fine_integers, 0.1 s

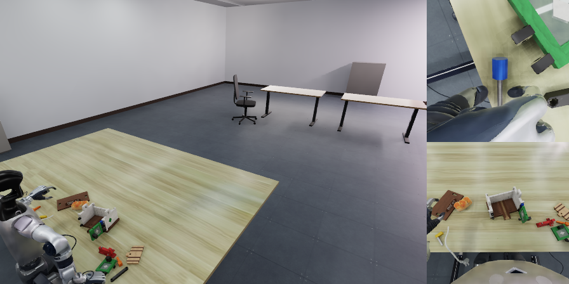R 106 -393 8, 2 10 -99, 95 -32 -2, 22, tips -4 77 134, -2 113 132, -11 81 87, -26 81 86, -39 85 77. L 240 250 214, 76 -24 -60, 64 16 75, 43, tips 0 69 136, -1 127 135, 12 82 88, 27 82 88, 40 85 79. Camera -206 -1270 1109, 76 50 -41, 55 -84 0
10606,-39265,782,-24941,-17840,-1161,2196,-432,7717,13351,-245,11304,13186,-1150,8074,8652,-2637,8135,8571,-3930,8487,7677,24046,25019,21365,15635,16417,5015,4324,-18,6947,13574,-70,12747,13508,1170,8175,8794,2678,8198,8805,4013,8550,7933

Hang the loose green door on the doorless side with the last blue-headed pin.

10708,-39283,481,-24971,-17886,-1034,1983,-418,7678,13366,-240,11337,13196,-1148,8075,8645,-2635,8135,8566,-3930,8487,7676,24051,25010,21365,15646,16429,4995,4601,-12,6977,13568,-67,12734,13508,1169,8175,8794,2680,8197,8814,4012,8550,7928
